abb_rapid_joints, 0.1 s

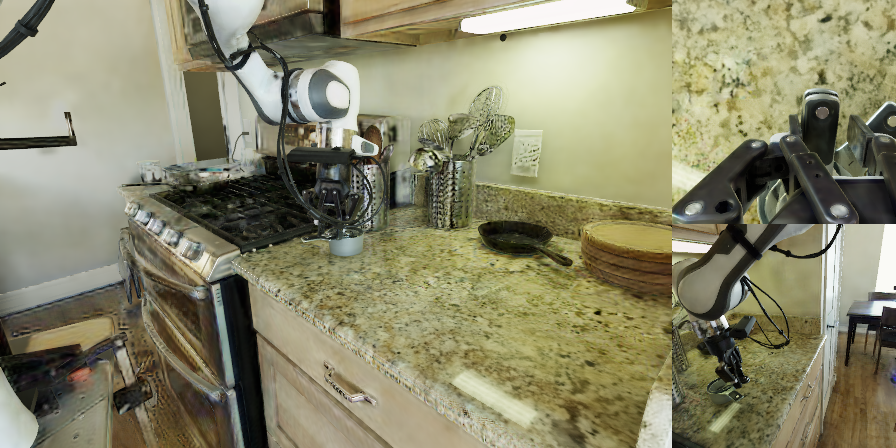R joints 13 32 9 -99 -9 118 -10, 574 198 64, -19 -14 -97, -58 81 0, 39. Camera 216 -484 341, 46 83 -32, 87 -49 -4
MoveAbsJ [12.7,32.1,8.7,-98.9,-9.0,118.1,-10.0], vmax, fine, tool0;
g_MoveTo 39.3;

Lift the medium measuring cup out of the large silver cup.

MoveAbsJ [12.4,31.1,8.5,-100.8,-9.0,119.2,-9.7], vmax, fine, tool0;
g_MoveTo 39.2;
